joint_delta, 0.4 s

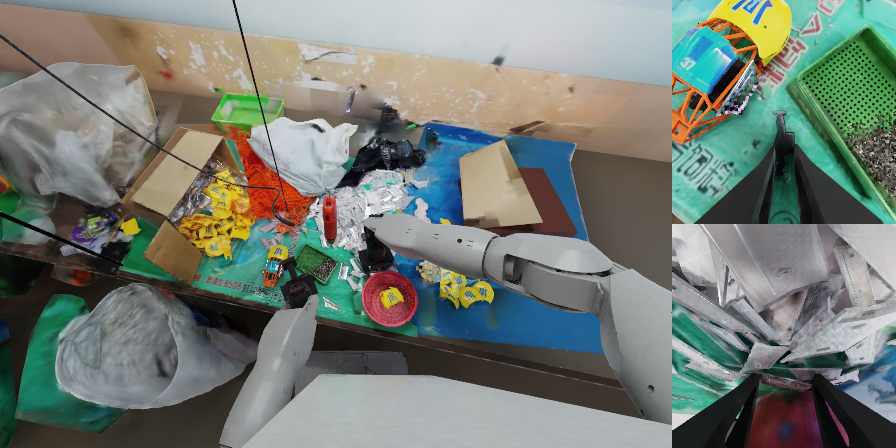R joints -47 -21 97 62 -134 -52 -55, 428 -67 13, -33 -8 -94, 23 -97 0, 52. L joints -20 7 -14 -91 40 28 -42, 385 198 14, 45 20 -87, 40 -91 0, 19. Torso joints -146. Base. Head 0 64. Camera 163 57 927, 44 1 -90, 1 -100 -1

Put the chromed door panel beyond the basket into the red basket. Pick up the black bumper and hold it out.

R475477508562451522466494 L467491507433490534488494 T503 B500500500
